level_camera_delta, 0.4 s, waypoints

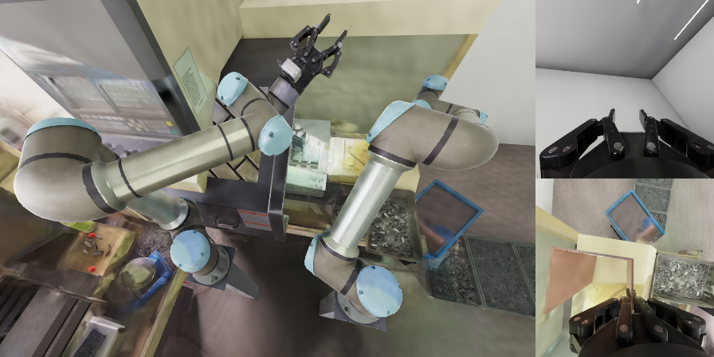R 564 835 734, -3 100 -2, -9 -2 -100, 4. L 141 247 605, 70 -55 45, 69 38 -61, 52. Camera 997, -9 82 56, 99 11 0

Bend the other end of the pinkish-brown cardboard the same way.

R500506499500500501540 L500500500500500500499
